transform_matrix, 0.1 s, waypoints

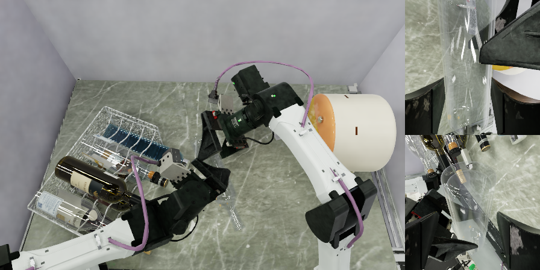R 304 12 246, -13 73 -67, 42 -57 -71, 87. L 256 -4 220, 85 -34 -40, 13 -60 79, 61. Camera -14 12 900, 50 3 -87, 4 -100 -2
right matrix: 0.900 0.415 -0.131 0.304 0.371 -0.574 0.730 0.012 0.228 -0.706 -0.671 0.246; gripper: 0.087
left matrix: 0.503 0.133 0.854 0.256 0.729 -0.595 -0.337 -0.004 0.464 0.792 -0.397 0.220; gripper: 0.061

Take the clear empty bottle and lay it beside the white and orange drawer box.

right matrix: 0.891 0.407 -0.201 0.296 0.425 -0.590 0.687 0.023 0.161 -0.697 -0.698 0.227
left matrix: 0.512 0.138 0.848 0.256 0.726 -0.598 -0.341 -0.003 0.460 0.790 -0.406 0.219; gripper: 0.020
